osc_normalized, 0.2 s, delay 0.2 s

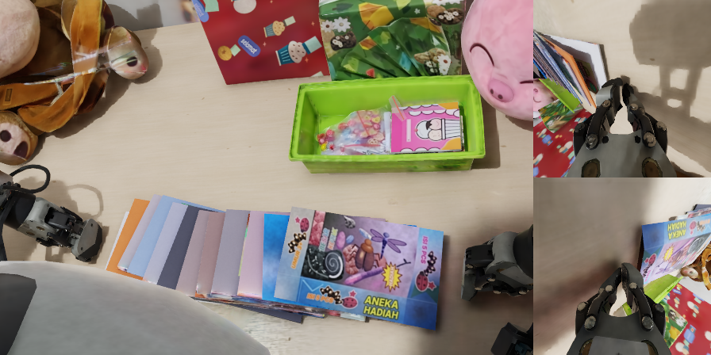R 330 -240 11, 4 59 -81, 5 80 59, 0. L 360 306 12, -3 -56 -83, 5 83 -56, 0. Camera 4 -212 741, 53 28 -80, 16 -96 -24

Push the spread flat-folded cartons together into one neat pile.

[0.001, -0.003, -0.028, -0.004, 0.001, 0.003, 0.99, 0.002, -0.006, -0.028, -0.004, -0.002, 0.001, 1.00]
